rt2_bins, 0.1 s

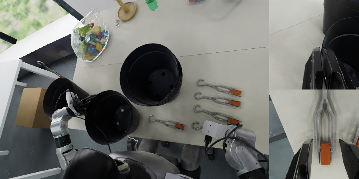R 156 -249 23, 5 14 -99, 98 -19 2, 35. L 244 282 173, 65 -66 -39, -65 -74 18, 3. Camera 155 -204 718, 20 46 -87, 13 -89 -44

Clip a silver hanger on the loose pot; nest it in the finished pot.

0 128 128 127 128 128 128 150 128 128 128 128 128 128 255
